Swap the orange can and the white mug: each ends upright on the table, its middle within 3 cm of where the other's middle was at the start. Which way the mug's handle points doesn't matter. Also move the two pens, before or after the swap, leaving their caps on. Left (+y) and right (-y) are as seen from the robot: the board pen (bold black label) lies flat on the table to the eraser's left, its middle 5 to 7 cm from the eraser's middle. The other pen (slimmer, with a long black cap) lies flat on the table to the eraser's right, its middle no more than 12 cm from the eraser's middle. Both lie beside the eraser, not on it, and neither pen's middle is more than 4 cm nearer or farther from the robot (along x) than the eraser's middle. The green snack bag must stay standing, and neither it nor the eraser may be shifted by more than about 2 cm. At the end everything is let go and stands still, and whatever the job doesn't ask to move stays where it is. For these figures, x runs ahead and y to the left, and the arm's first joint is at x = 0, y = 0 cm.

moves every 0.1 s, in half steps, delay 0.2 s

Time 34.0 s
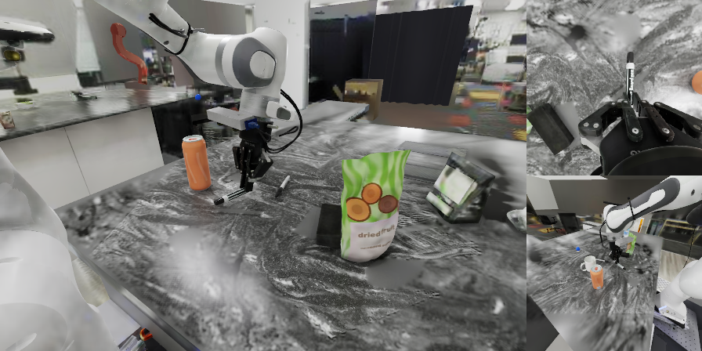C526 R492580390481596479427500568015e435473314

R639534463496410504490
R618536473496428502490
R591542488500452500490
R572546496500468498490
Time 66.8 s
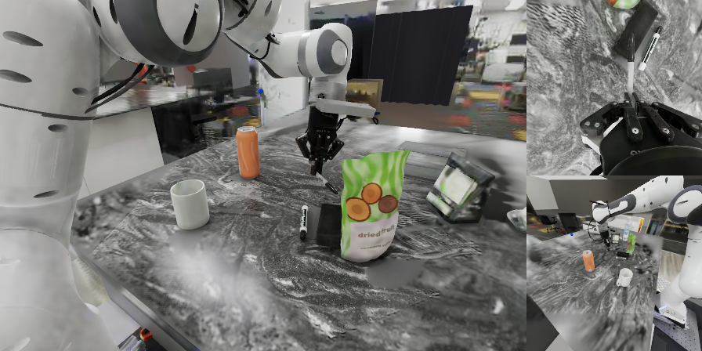C526 R535578400486595472410476463009e466489333

R596520379480408520490
R583534376485434514490
R545550391491464509490
R514562408496480502490
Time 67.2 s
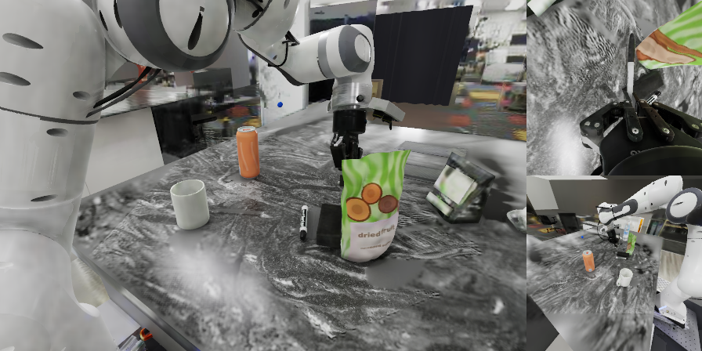C526 R548578381492590457443461428009e469489330

R491558437500488498490
R481550454501490494490
R483538472501492492490
R488532479501494492490
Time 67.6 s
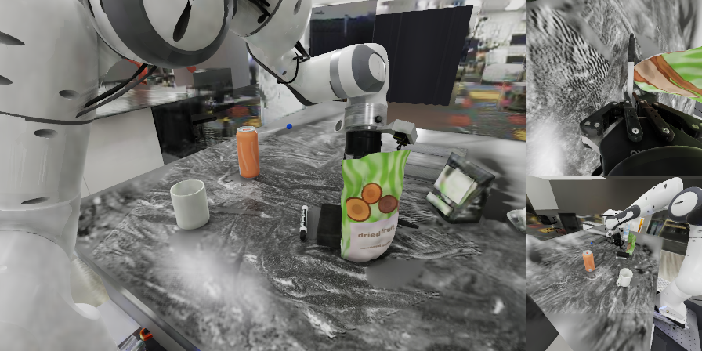C526 R548587369491589455449457426009e469488326

R497526486501494492490
R503524490501496492490
R510522495503496492490
R512520497503498492490
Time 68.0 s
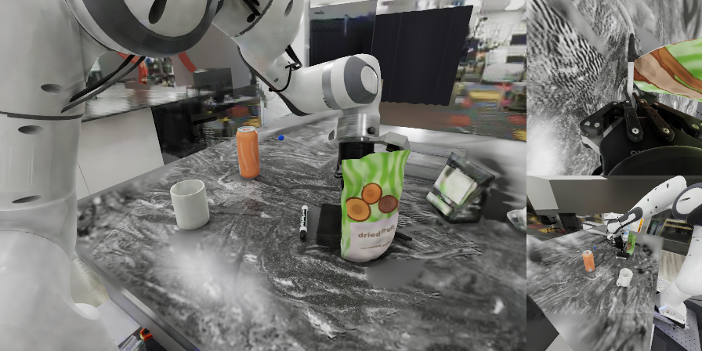C526 R545590366491589454450456425009e467486325

R514514498503498492490
R514510500501498492490
R514506502501498492490
R514506502503498492490
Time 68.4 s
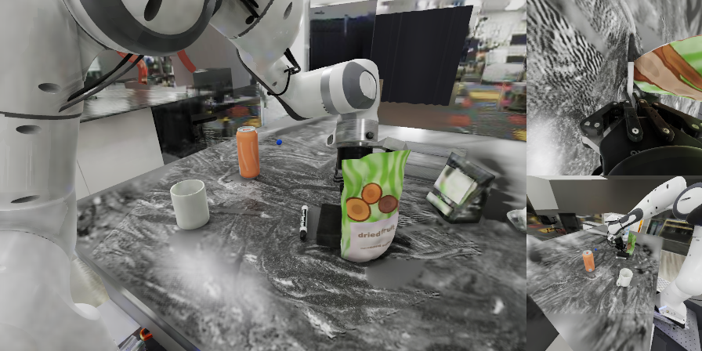C526 R544592366491589455451456425009e466486325

R514506502503498492490
R514506502503498492490
R512504501501498492490
R506504501
R500502504
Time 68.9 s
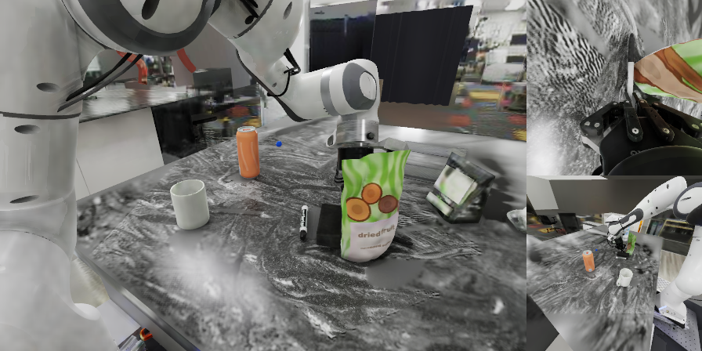C526 R546592366494589455450459424009e466486324

R498500504
hold
hold
hold
